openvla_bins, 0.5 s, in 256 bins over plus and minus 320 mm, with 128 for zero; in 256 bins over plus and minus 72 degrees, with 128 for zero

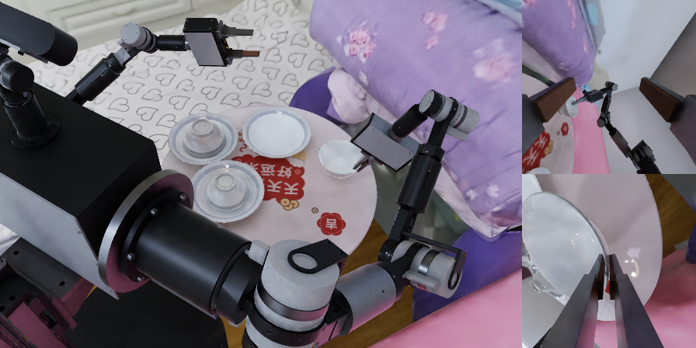R 259 -21 1258, -35 45 82, 84 54 7, 5. L -25 -341 1243, 97 7 -23, -18 -43 -88, 74. Camera 1059, 0 -63 -78

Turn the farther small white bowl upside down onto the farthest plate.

80 90 136 171 80 131 0 128 128 128 128 128 128 255
